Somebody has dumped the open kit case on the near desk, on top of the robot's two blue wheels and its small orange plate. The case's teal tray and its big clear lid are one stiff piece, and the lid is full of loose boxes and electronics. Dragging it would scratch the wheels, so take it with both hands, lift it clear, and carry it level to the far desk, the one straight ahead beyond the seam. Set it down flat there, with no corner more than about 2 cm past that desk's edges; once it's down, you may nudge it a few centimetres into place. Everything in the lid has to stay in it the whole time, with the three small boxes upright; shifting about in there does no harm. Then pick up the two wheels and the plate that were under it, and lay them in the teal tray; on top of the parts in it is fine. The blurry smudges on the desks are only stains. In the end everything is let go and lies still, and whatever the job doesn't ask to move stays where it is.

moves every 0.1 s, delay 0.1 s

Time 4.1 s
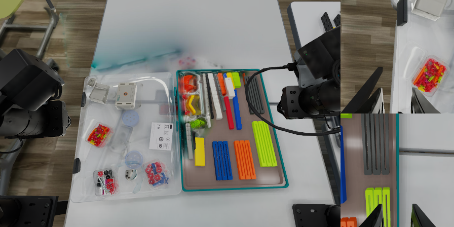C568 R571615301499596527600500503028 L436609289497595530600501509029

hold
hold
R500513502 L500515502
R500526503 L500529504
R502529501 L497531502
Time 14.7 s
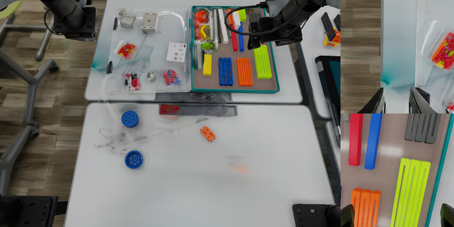C568 R568622355497597526599499513084 L439615355498596527600501502025

R469478480506489505500 L477479478503501499500
R464478474506487505500 L472477471503501499500
R470477481505489505500 L480476482504501498500
R471478482505489505500 L486477487504501498500
R469480480505489505500 L488482488503502498500
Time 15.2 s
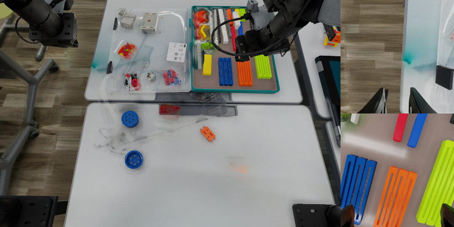C568 R557621346492596527597500526084 L430611346497596528600502503025

R465481473505487505500 L486485484
R470479481505489505500 L490484490503501499500
R471479481505489506500 L496484495503501498500
R469480479505489506500 L499486499503501498500
R464481473504487505500 L499488499502501499500
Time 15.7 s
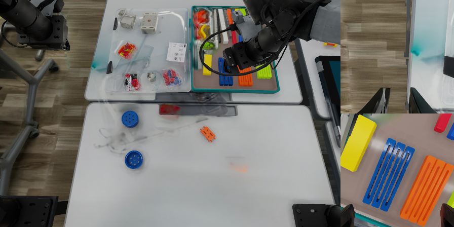C568 R547621337488595528593501537084 L426609342497596528600502502025

R470480480504490505500 L499488499
R471480481504490506500 L499488499503501499500
R470481479505489506500 L500488499503501498500
R465481474505487506500 L500488499502500498500
R471481479504489505500 L500487499503500498500
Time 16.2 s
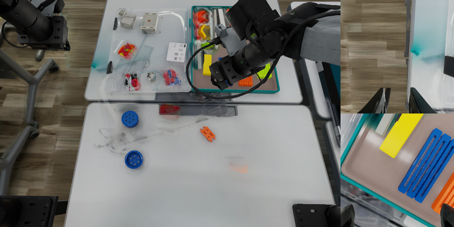C568 R536621328482594528587502549084 L426610342497596528600502502025

R472481479503490506500 L499487499503500498500
R469482478504489506500 L499487499503500498500
R464482473504488506500 L500487499503500498500
R471481479503490506500 L500486500503500498500
R473481479503490506500 L500486500503500498500
